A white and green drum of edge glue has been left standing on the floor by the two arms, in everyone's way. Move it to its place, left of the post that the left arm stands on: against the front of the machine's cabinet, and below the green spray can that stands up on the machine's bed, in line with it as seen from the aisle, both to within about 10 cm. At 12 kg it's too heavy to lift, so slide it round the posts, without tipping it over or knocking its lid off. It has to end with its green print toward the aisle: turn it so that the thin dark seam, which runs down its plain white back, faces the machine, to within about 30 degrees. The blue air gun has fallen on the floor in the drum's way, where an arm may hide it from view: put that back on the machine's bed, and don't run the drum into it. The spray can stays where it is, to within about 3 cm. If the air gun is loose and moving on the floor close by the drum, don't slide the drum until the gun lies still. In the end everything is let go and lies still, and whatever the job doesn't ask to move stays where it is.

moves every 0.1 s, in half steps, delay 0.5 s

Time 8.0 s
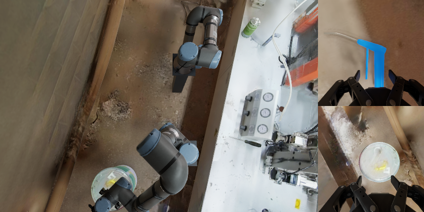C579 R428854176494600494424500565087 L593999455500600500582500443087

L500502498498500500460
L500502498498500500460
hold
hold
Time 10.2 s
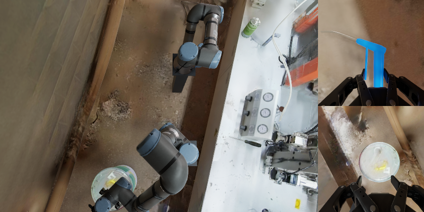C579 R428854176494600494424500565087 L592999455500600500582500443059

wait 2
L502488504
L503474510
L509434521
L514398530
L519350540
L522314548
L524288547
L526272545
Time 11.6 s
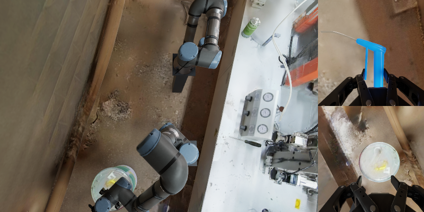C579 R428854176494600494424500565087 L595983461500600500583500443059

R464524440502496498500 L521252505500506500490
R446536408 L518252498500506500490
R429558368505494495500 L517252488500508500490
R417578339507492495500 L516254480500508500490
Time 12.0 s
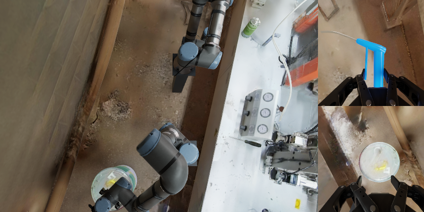C579 R428854176494600494424500565087 L598950467500600500582500443059

R411604324511492494500 L515254472500508500490
R410624318515490494500 L514254466500508500490
R413652330521490493500 L513254462500508500490
R419672341527490490500 L513254458500508500490
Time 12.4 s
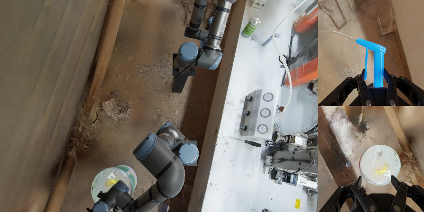C579 R424856170495600494424500565087 L600924469500600500581500442059

R425696369533490492500 L518256451498510500490
R430714394539490491500 L523258445498510500490
R436730430543492490500 L541270426500510500490
R440740457547492490500 L556280406500512500490
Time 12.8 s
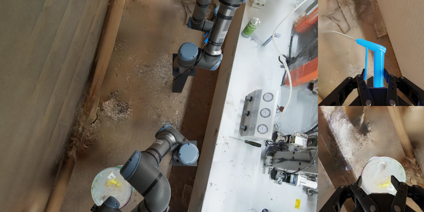C579 R412869147497600499421498561087 L602890466500600501579500439059

R446746491549494492500 L578314373500512500490
R450748517551496491500 L593344345500514500490
R457748542554498493500 L599394316500514500490
R461746559554498493500 L601434295500514500490
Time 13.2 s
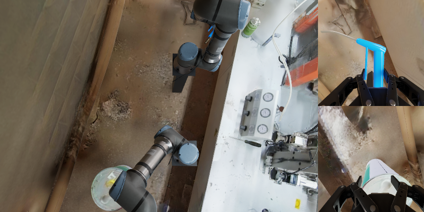C579 R403889133500599511419494558087 L604865462500600500577500436059

R469728571550500496500 L591474281500514500490
R473710574546500496500 L579500270500514500490
R482666565536502497500 L560520262500512502490
R487628554528502498500 L545532256500512502490
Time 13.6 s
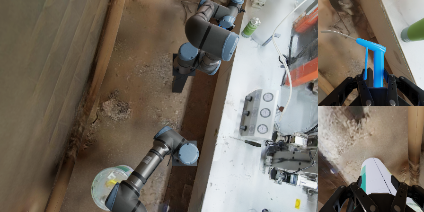C579 R396917129503595530417486554087 L613841448500600500574500432059

R493582537518500498500 L545538258500510502490
R497550525512500498500 L550542260500510500490
R500528516506500499500 L572542279500508500490
R501516510 L595540296
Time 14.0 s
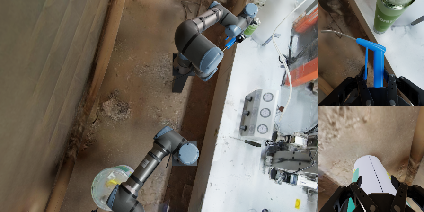C579 R391945136505587549416477550087 L625836423501600500570500428059

R501510506 L595542332
R501506506 L589544361
R501504504 L562556405
R501504504 L540564438
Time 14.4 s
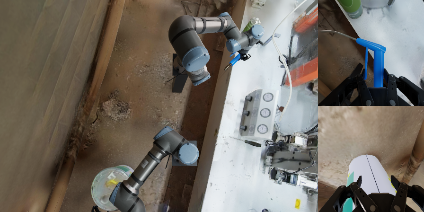C579 R390957141506582557416473548087 L631840394500600500566500425059

R501504504 L522562465
R501504504 L512556482
R502504504 L505540491500500500529
R502504504 L501526496500500502529
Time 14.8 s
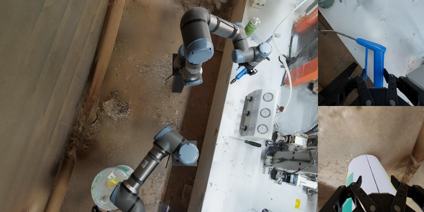C579 R390958142506582557416473548087 L642845373500600500565500424059

R502504504 L499514496500500502529
R502504504 L500508498500500502529
R502504504 L500504498500500500526
R502504504 L500502498500500500511
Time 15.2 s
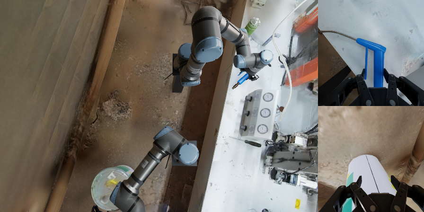C579 R390958142506582557416473548087 L646852367500600500565500424059

R502502504
R500502502
hold
hold
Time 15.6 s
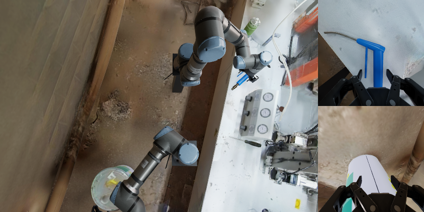C579 R390958142506582557417473548087 L646855367500600500565500424082

hold
hold
hold
hold
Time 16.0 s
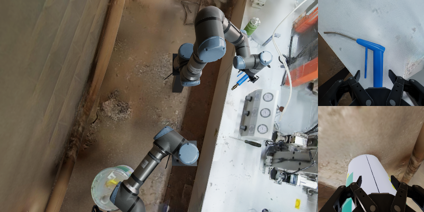C579 R390958142506581558416473548087 L646855367500600500565500424087

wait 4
R507506507504502498500 L500488502
R512510515506502497500 L500474502
R521520525509504495500 L497442506
R529528535513506492500 L495414511
R533534540515506492500 L474406534
R538538544517508492500 L453408557
R536534542517506492500 L419414593
R533532538515506492500 L393420623500496500500
R526522529511504494500 L389432656500486500500
R519514522508502497500 L396440681500476500500
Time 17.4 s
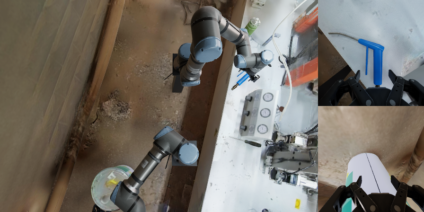C579 R392960145509579561417472548087 L645849367500600500565500424087

R512506517 L417452700500464500500
R510502513 L437462714500454500500
R508500513 L444470723500446500500
R505494507 L447476727500442500500
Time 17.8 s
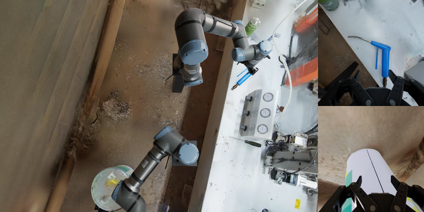C579 R396964150513574566417472548087 L637838377500600500565500424087

R503494506 L436478726500440500500
R502494504 L424480724500438500500
R502494504500502498500 L415482703500444500500
R502496504 L412484681500448500500
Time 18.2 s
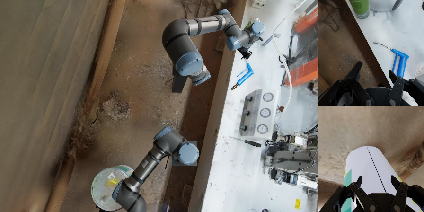C579 R398966152514572567417472548087 L627832401500600500575500434087

R503496506 L423486639500460500500
R503496508 L437490605500470500500
R503498506 L458492566500480500500
R503498506 L475496540500488500500
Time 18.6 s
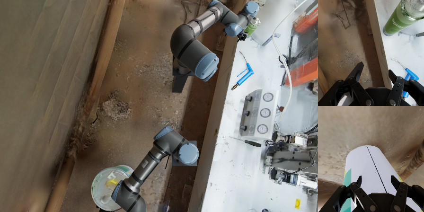C579 R399965153514573567417472548087 L620830428500600500589500454087

R503498506 L487496522500494500500
R503498506 L493498511
R503498506 L497498506
R503498506 L499498504
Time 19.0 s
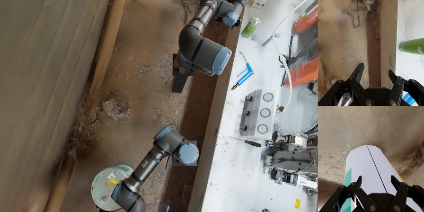C579 R399965153515573567417472549088 L611828446500600500596500471087

R503498506
R501498506
R501498506
R501498506
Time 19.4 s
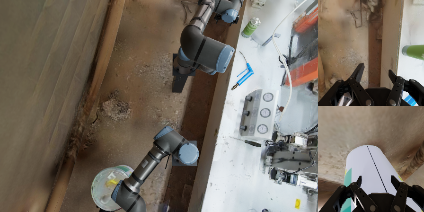C579 R399965153515573567417472549088 L609828449500600500597500475087

R501498506
R501498506
R501498506
R503498508504500498500
R503498510
R503498510
R506500511
R508500513
R508500515
R510500515504498498500
R510500515
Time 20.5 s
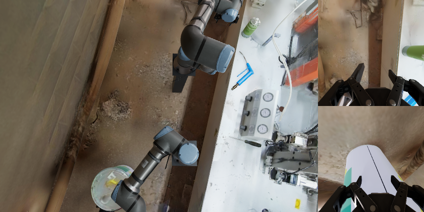C579 R399964153515573567417472549088 L609828450500600500597500475087

R510500517
R510500517
R512498519501498496500
R512498519
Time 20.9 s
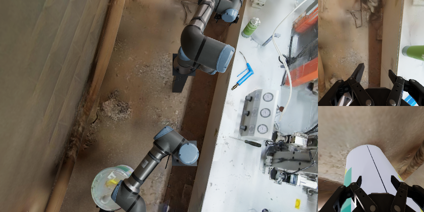C579 R399964153515572567417472549088 L609828450500600500597500475087

R515498520501496496500
R517496520
R517496522501496496500
R517496524501496496500
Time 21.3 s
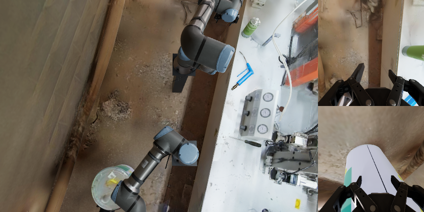C579 R400964154515572568417472548088 L609828450500600500597500475087

R519496524501496496500
R519496524501496496500
R519494524501496496500
R519494524501496496500
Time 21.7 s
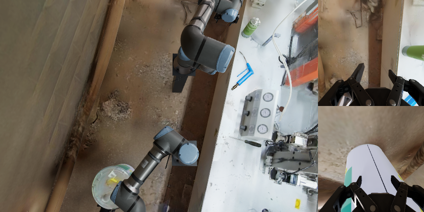C579 R401964156515572568416473547088 L609828450500600500597500475087

R519494524501496496500
R519496526501496496500
R500500500500500500500
hold
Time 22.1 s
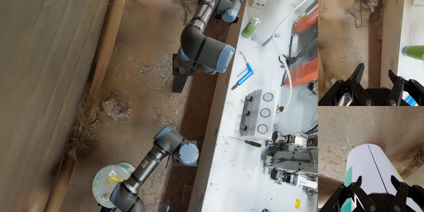C579 R403963157515572568415475546088 L609828450500600500597500475087

hold
R491502491
R491504491
R493504491
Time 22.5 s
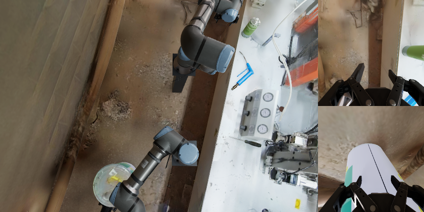C579 R404963158514572567414475545088 L609828450500600500597500475087

R495502495
hold
hold
hold
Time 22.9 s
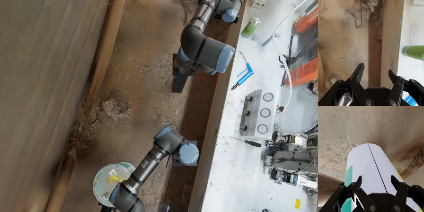C579 R404963158515572568414475545088 L609828450500600500597500475087

hold
hold
R501506504
R499510504498502500500
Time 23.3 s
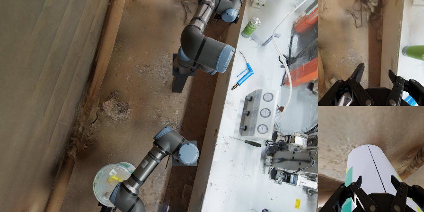C579 R403963157515572568414475545088 L609828450500600500597500475087

R499514506
R497516506
R499512508
R501508508
R503504508
R505500509500502498500
R505498507
